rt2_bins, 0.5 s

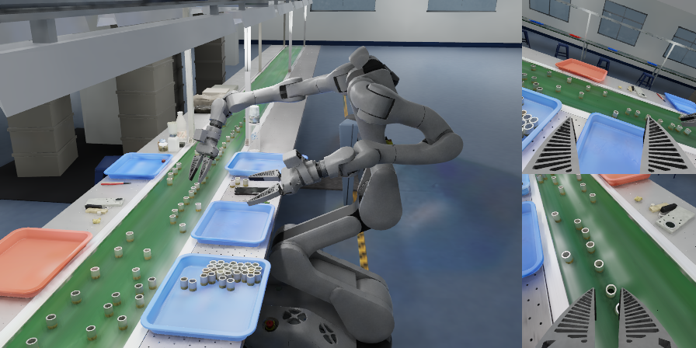R 665 -152 73, 25 52 -81, 90 -44 -1, 41. L 356 259 201, 94 0 -35, 11 -94 31, 118. Camera 108 1776 819, 13 -93 -34, -99 -14 0

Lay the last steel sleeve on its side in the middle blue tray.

0 99 178 122 158 115 161 166 128 128 128 128 128 128 3
